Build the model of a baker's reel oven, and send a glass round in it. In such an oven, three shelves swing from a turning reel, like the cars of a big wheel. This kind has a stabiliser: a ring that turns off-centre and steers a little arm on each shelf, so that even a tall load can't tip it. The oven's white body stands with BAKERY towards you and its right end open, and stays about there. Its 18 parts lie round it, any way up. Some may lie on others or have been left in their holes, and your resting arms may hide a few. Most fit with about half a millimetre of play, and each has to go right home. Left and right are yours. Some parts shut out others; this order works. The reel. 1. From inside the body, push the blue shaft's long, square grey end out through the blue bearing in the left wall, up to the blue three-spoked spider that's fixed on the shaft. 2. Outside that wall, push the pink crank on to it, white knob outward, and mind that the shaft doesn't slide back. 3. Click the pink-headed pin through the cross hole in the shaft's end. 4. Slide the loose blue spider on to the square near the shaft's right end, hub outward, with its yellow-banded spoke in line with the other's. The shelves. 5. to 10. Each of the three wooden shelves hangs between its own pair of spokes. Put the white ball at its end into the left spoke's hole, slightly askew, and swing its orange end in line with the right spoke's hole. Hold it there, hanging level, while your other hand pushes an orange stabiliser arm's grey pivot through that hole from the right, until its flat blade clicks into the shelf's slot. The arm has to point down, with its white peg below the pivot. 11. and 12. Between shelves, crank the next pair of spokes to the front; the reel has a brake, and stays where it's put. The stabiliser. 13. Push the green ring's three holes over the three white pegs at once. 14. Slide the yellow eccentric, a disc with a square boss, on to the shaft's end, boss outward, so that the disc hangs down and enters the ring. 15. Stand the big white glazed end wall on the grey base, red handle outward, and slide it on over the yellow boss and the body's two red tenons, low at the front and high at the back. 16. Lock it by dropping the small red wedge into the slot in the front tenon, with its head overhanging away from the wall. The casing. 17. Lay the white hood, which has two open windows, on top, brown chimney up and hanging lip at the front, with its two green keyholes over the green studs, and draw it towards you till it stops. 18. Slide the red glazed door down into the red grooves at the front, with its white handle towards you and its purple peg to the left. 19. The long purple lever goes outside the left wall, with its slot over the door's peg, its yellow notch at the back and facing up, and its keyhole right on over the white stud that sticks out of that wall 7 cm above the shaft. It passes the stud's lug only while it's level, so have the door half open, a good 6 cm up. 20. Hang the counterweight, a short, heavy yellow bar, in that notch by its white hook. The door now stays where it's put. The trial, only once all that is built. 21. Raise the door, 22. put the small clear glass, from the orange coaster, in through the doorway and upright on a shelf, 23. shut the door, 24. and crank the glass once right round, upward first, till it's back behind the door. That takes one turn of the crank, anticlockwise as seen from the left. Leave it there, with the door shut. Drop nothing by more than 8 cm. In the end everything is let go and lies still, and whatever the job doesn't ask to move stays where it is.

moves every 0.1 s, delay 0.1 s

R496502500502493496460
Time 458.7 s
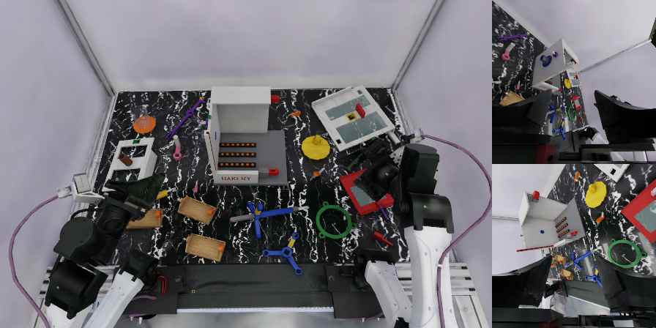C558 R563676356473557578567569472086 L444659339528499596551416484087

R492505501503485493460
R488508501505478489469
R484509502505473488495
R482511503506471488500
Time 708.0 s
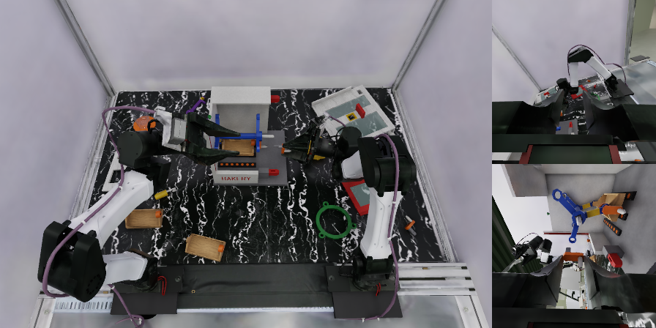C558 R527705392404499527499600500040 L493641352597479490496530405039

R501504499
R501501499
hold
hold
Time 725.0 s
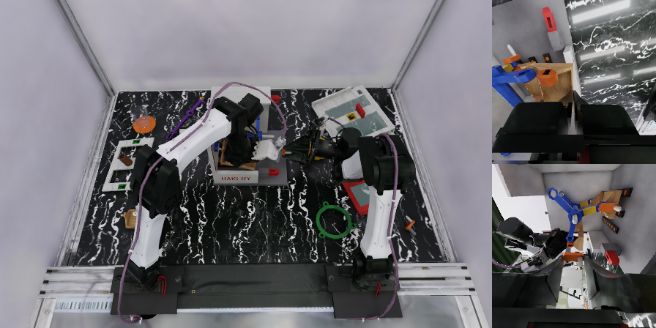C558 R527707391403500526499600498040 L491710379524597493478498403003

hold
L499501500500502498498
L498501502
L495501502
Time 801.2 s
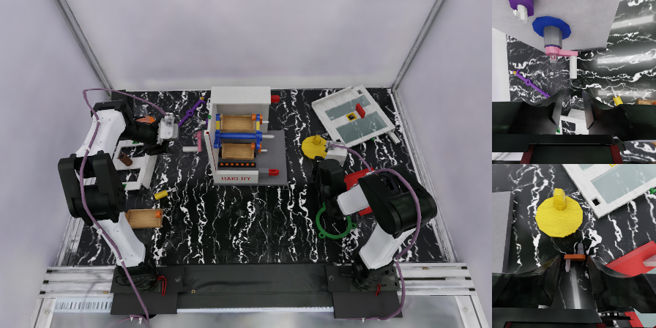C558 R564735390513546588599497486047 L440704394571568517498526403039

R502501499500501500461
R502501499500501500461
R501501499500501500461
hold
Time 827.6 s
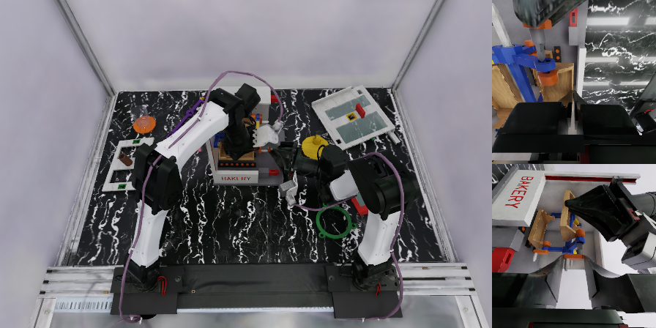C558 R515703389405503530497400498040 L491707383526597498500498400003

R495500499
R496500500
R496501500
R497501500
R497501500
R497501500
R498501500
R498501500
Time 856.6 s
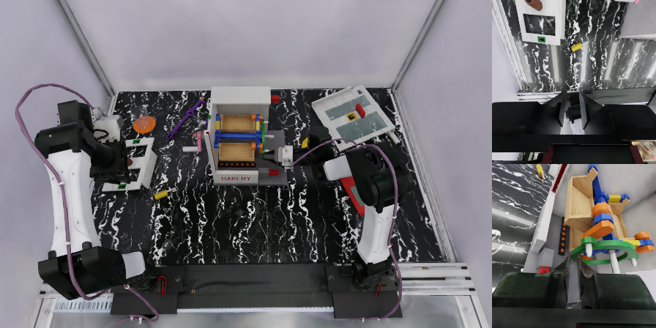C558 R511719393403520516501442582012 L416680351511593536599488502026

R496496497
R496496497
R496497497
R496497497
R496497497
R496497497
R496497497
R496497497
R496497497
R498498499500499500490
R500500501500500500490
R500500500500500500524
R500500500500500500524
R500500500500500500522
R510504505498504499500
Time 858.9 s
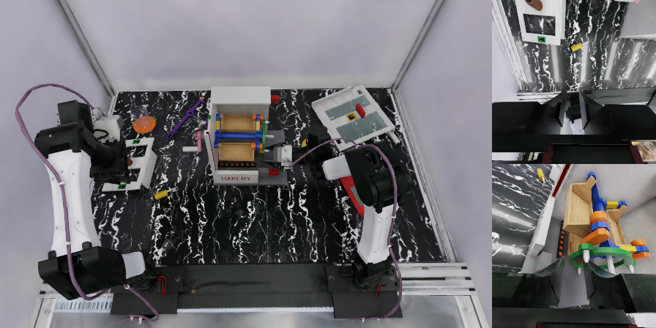C558 R509718393403519514500441580035 L416680351511593536599488502026

R502504499
R501503500
R501502501
hold
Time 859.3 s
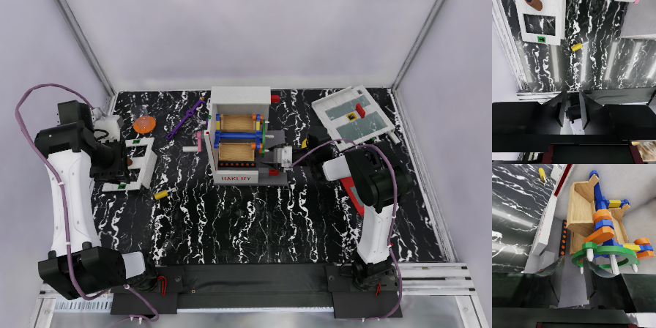C558 R509719392403519514500441581035 L416680351511593536599488502026

hold
hold
hold
hold
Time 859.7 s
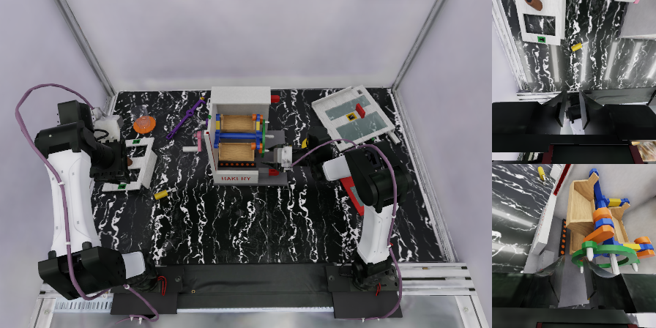C558 R510719392403520515501442581035 L416680351511593536599488502026

hold
R505501494499497500500
R510501489499495500500
R522502484497495500500
R530500479495494500500
R534495484491500499513
R535488492488506499513
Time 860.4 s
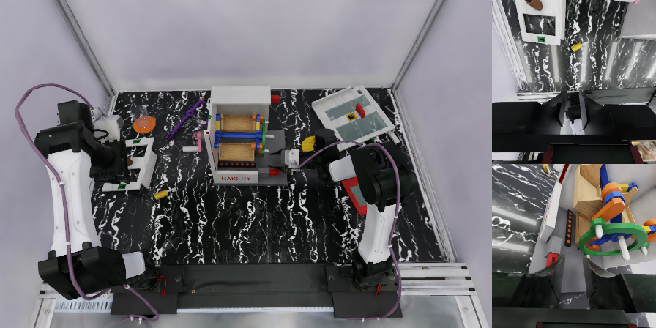C558 R518723391404523515500447584036 L416680351511593536599488502026

R524485498486510499509
R515489500483513498500
R508493502480516498500
R506494504478519497500
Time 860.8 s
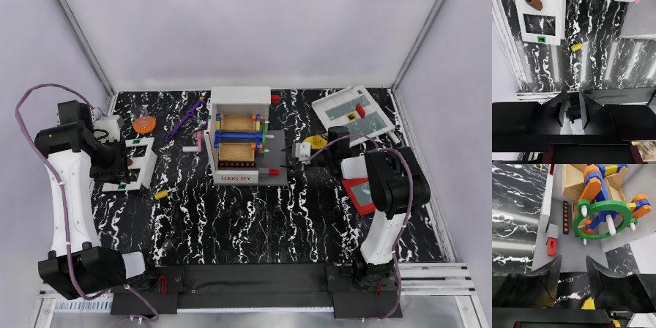C558 R526721392406527523509456590047 L416680351511593536599488502026

R505490504478520498500
R505487504479521498500
R502483503480520500500
R501481503481520500500
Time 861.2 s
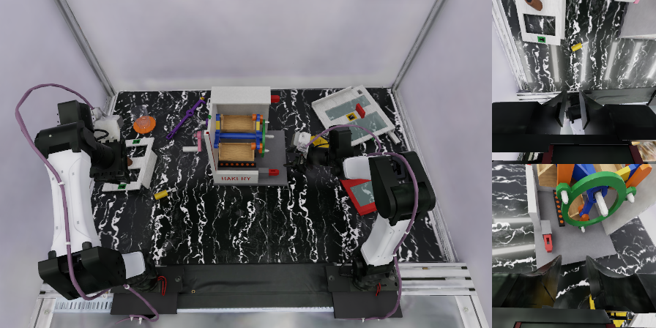C558 R530722393414537534526476593047 L416680351511593536599488502026

R500480503482520501500
R500478505483520502500
R499476506484520503500
R499476507484520504500
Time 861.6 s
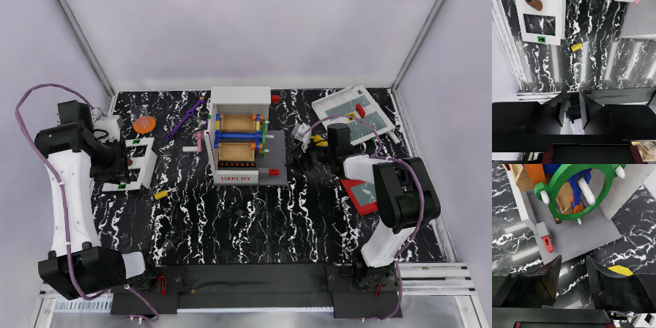C558 R532722393422546542544494590047 L416680351511593536599488502026

R499476507484520505500
R499477507484520505500
R499477507484520505500
R499477507485520506500
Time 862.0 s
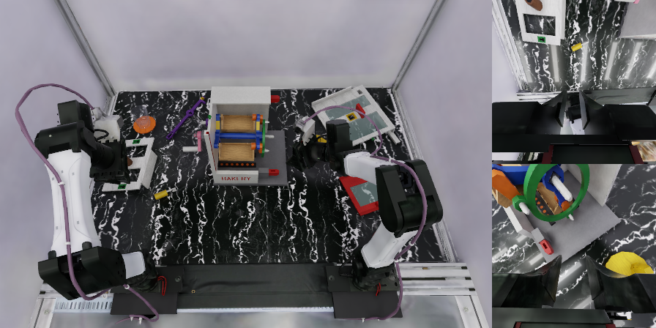C558 R534721394430554547561511579047 L416680351511593536599488502026

R498477507485520506500
R498477507485520506500
R498476509486520506500
R498477510486521507500
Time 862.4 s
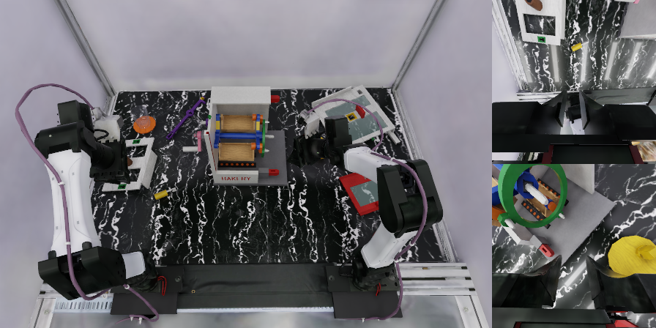C558 R536720395438561549575526561047 L416680351511593536599488502026

R498480509486521507500
R499482508485521506500
R499484509485521506500
R499487510485522506500
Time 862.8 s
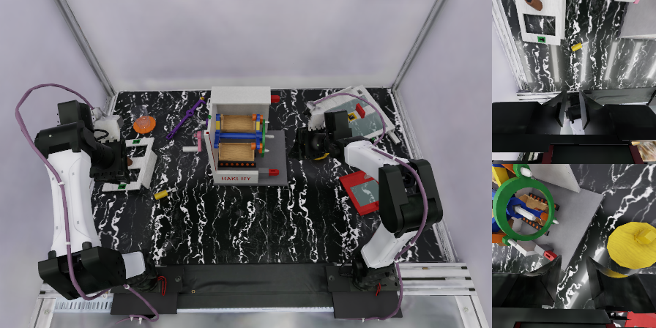C558 R537718396446567552584537540047 L416680351511593536599488502026

R500491509484522506500
R501494508484523506500
R501493509484523506500
R502490511485523505500
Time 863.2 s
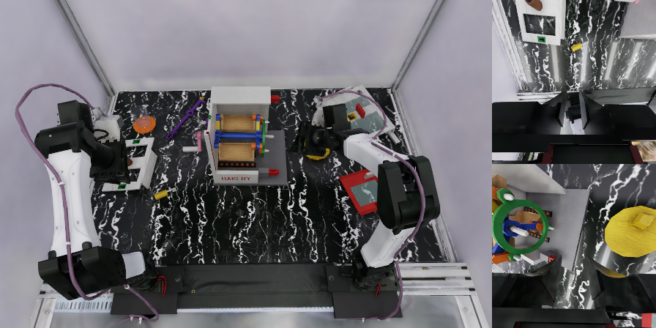C558 R539717398454573550588545515047 L416680351511593536599488502026

R502490512486524505500
R503490512486524505500
R504492510486525505500
R505493511486525505500
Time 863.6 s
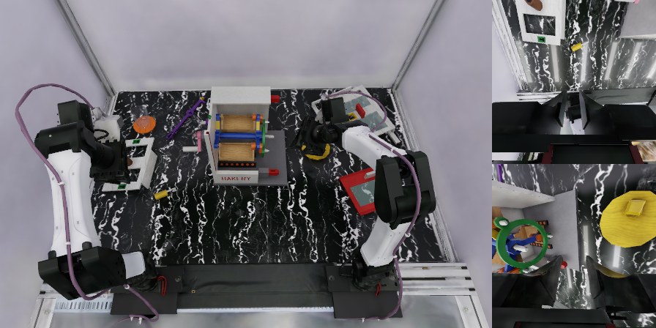C558 R540717400462579548587549489047 L416680351511593536599488502026

R506494511486525504500
R507494512487526504500
R509494512487527503500
R511494512487527502500
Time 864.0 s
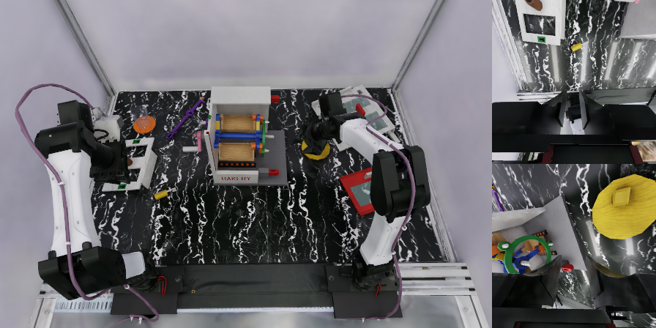C558 R541718403469585543580548463047 L416680351511593536599488502026

R512494512488528502500
R512494512488528502500
R513495510488528501500
R513496511489528501500
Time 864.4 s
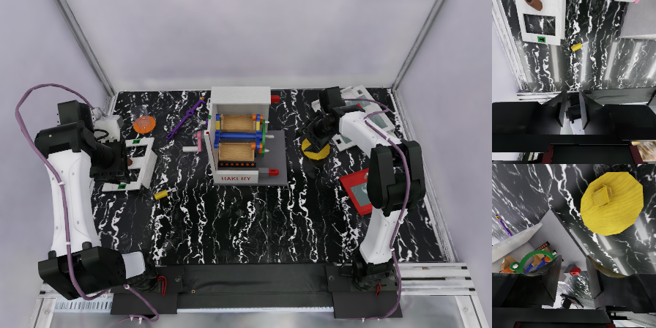C558 R544718406478590538567542439047 L416680351511593536599488502026

R514496510489528500500
R516497509489529499500
R517497509490529499500
R517497509490530498500
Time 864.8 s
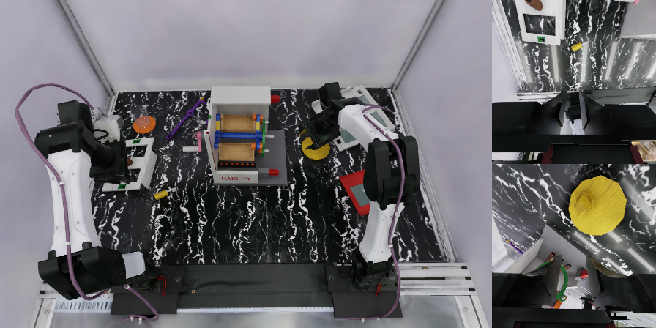C558 R547719408486594532549535420047 L416680351511593536599488502026

R518497507490530497500
R519497507491530497500
R520497506491529496500
R521497505491529495500
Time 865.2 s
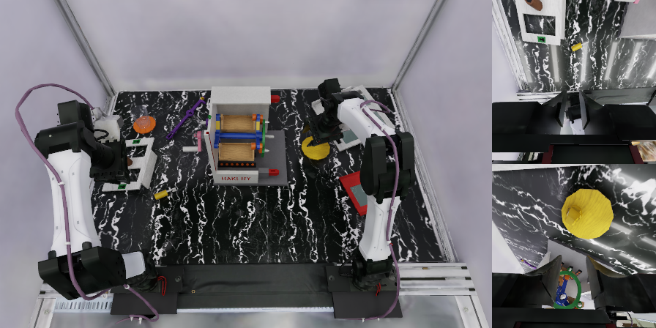C558 R551720411495597525527526407047 L416680351511593536599488502026

R521497506492528495500
R520497505493527495500
R520497504495524495500
R518496505496521495500
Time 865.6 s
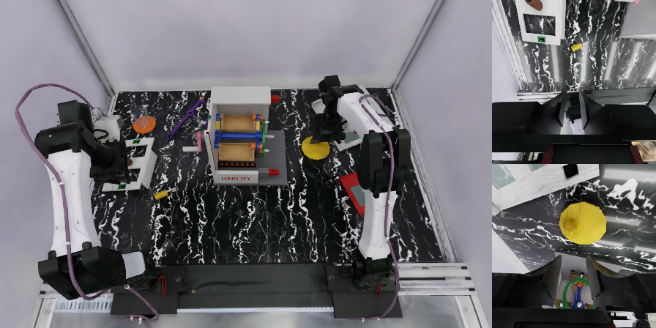C558 R555720414503598519504519402047 L416680351511593536599488502026

R516495505497517495500
R514495505498515495500
R513495504498513495500
R513495504498513495500
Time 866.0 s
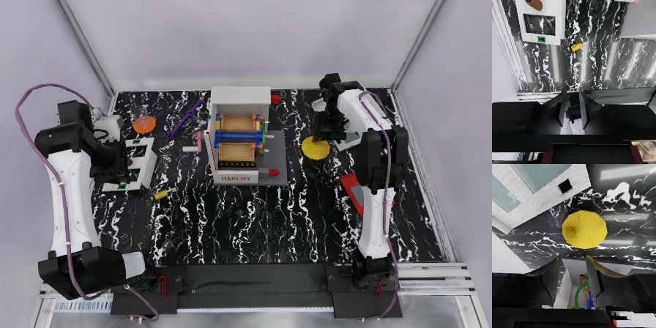C558 R558721416508598515489516402047 L416680351511593536599488502026

R512495504498511495500
R511495502499508496500
R509495499499505496500
R507494498499503497500
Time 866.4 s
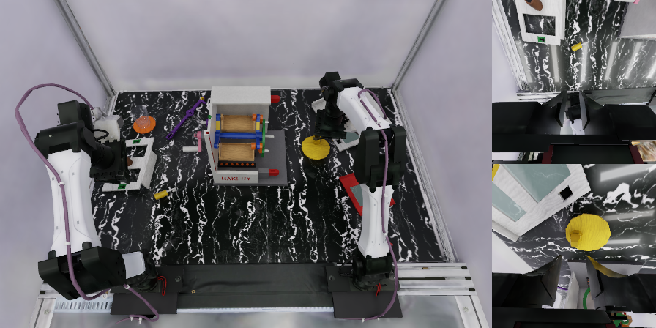C558 R560721418510598514481516403047 L416680351511593536599488502026

R506494498499502497500
R505494499500502497500
R505494499500502497500
R504494500500501497500
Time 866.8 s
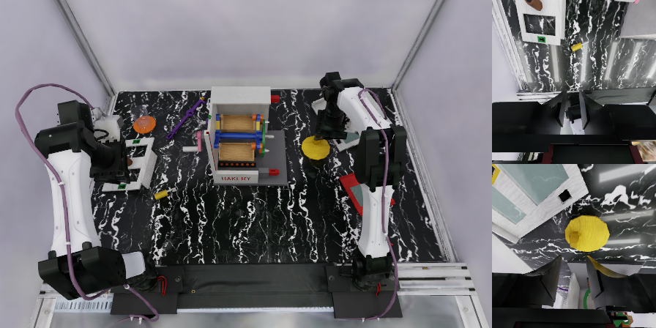C558 R561721417511598513480515403047 L416680351511593536599488502026

R503495500
R502497500
hold
hold
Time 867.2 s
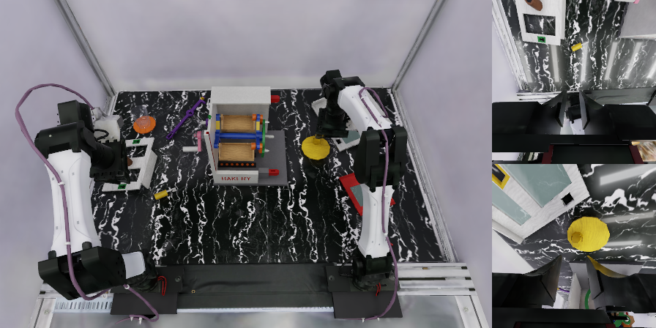C558 R562719418514598513479516403047 L416680351511593536599488502026

hold
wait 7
R500511496493500500500
R500519493488501500500
R501520492487501500500
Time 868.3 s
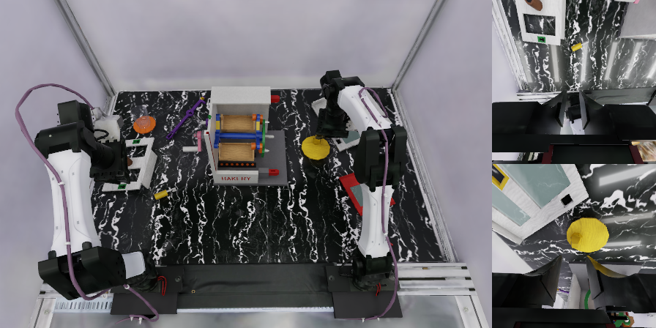C558 R562720417514598511479514403047 L416680351511593536599488502026

R500518495489501501500
R500511497492501501500
R500505503495501501500
R500505503496501502500
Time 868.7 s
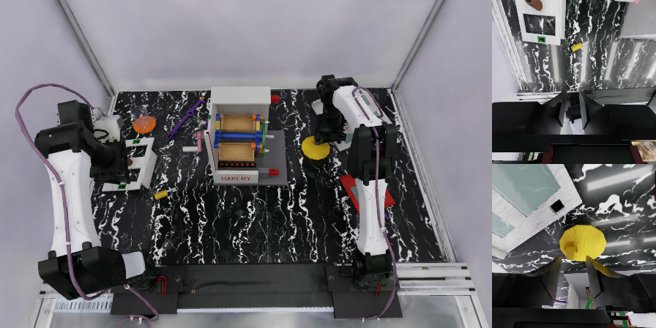C558 R562728417516599501480504402047 L416680351511593536599488502026

R500506501496501502500
R500503499497501502500
R499502500
R498502501
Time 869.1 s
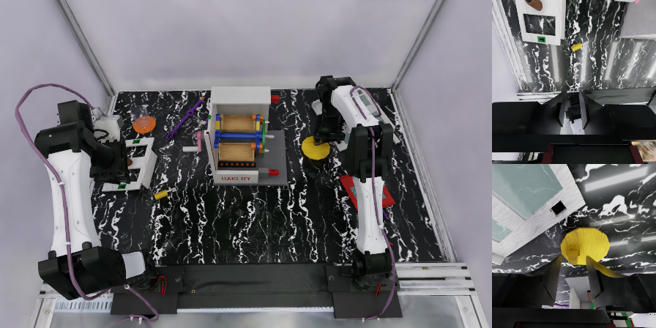C558 R562730418516599498479501402047 L416680351511593536599488502026

R498504503
R498503503
R498502503
R498499504
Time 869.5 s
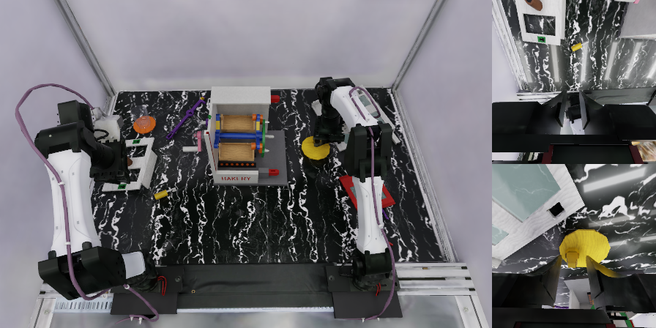C558 R562732417516599496479500402047 L416680351511593536599488502026

R498496504
R498496504
R498496504
R498496504
R498498503
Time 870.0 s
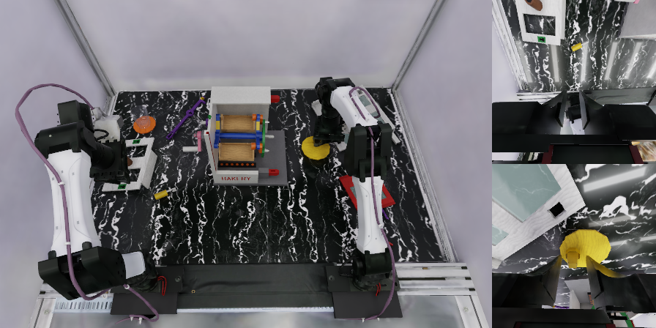C558 R562732418516599497479500402047 L416680351511593536599488502026

R498499501
R499501499
R499502499
hold
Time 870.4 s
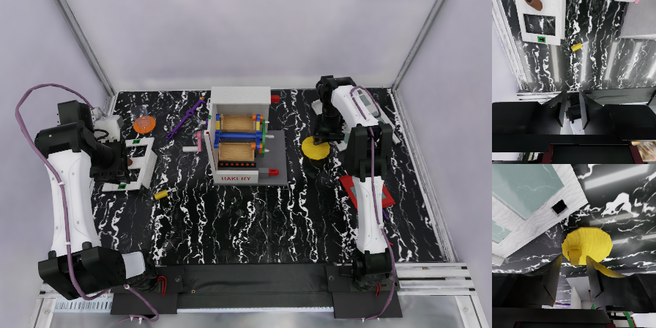C558 R562731419514599498479501402047 L416680351511593536599488502026

hold
R500500499499500500460
R500499499499500500460
R500499499499500500464
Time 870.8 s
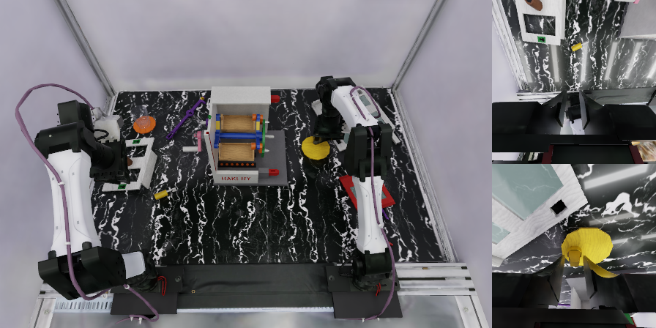C558 R562732419514599497479500402028 L416680351511593536599488502026

R501500499499500499480
R501499498499500499480
R500499499499500499480
R501499499
